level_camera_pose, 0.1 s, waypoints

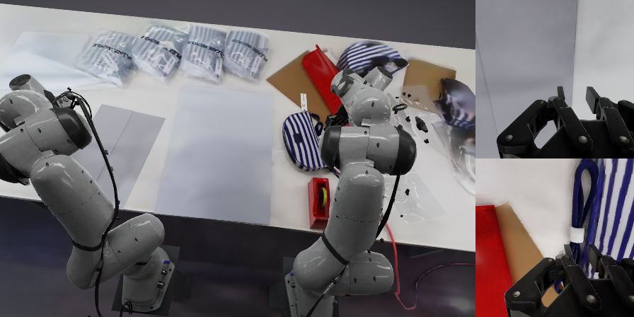R 443 1050 707, -30 95 -8, -92 -31 -25, 32. L -702 1055 656, 0 100 0, -97 0 26, 39. Camera 1126, 2 88 47, 100 -2 0
R611763427470595492408469475032 L324764414500600500403500526039

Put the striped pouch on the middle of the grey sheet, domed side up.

R611762427470595493408470476032 L324768414500600500403500526040
